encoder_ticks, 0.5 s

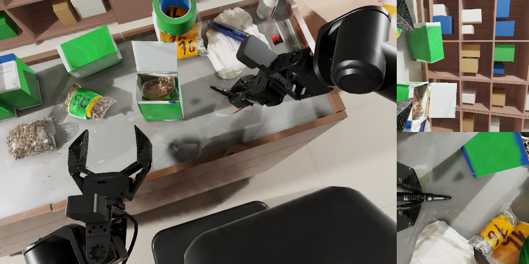R joints -38 -51 39 -123 -70 74 -7, 420 -126 26, 33 41 -85, 77 -63 -1, 15. L joints -50 78 -107 -142 38 -24 65, 386 162 166, 97 -21 -10, -21 -98 3, 95. Camera 153 49 745, 26 -8 -96, -29 -96 0
1619,1463,2491,645,1252,2892,1970,15,1476,2935,826,432,2479,1776,2790,95

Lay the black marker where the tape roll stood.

1628,1184,2583,697,1584,2520,2472,0,1476,2935,826,432,2479,1776,2790,95
